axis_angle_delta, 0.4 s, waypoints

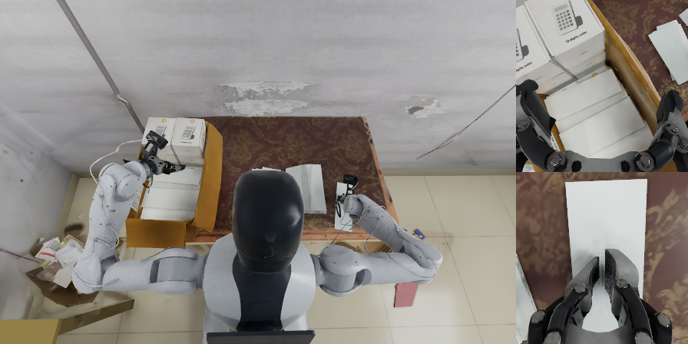R 403 -459 16, 53 -13 -84, -24 -97 0, 5. L 430 334 373, 69 -41 -60, -53 -85 -4, 120. Camera -110 22 1267, 47 -3 -88, -2 -100 2

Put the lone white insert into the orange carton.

right position: 1.8 -0.7 1.7; rotation: 0.23 0.97 0.03 14.2; gripper: 6.9
left position: 0.0 0.0 0.0
